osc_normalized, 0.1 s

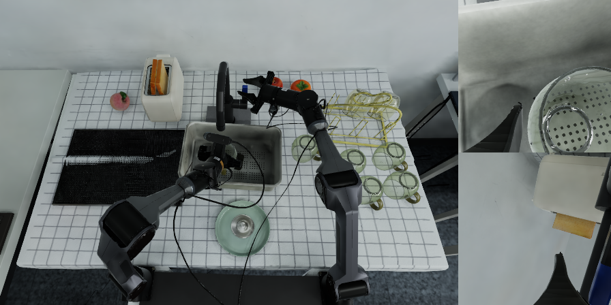R 586 -19 215, 47 84 -26, -87 40 -28, 39. L 409 47 82, 65 -17 -74, -24 -97 1, 99. Camera 9 -1 937, 42 3 -91, 3 -100 -2

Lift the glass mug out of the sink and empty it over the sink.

[0.007, -0.006, 0.006, 0.000, 0.000, 0.000, -0.30, -0.001, -0.001, -0.002, 0.001, -0.011, -0.003, -0.18]
